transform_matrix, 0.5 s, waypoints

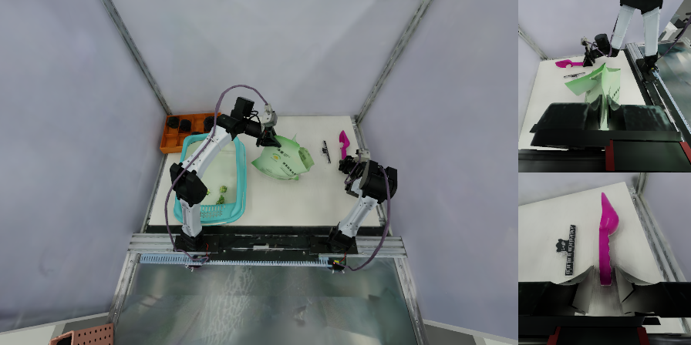R 433 -440 23, 96 -3 -27, -7 -99 -14, 44. L 341 -60 310, -17 -94 -28, -98 19 -2, 9. Camera -162 -7 970, 49 3 -87, 2 -100 -3
right matrix: 0.264 -0.065 0.962 0.433 -0.149 -0.988 -0.026 -0.440 0.953 -0.137 -0.271 0.023; gripper: 0.044
left matrix: -0.069 -0.982 -0.174 0.341 -0.276 0.186 -0.943 -0.060 0.959 -0.017 -0.284 0.310; gripper: 0.009

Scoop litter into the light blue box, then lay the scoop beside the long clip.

right matrix: 0.195 -0.044 0.980 0.425 -0.118 -0.993 -0.021 -0.441 0.974 -0.112 -0.199 0.112
left matrix: -0.004 -0.950 -0.314 0.323 -0.244 0.305 -0.921 -0.044 0.970 0.073 -0.233 0.311; gripper: 0.000
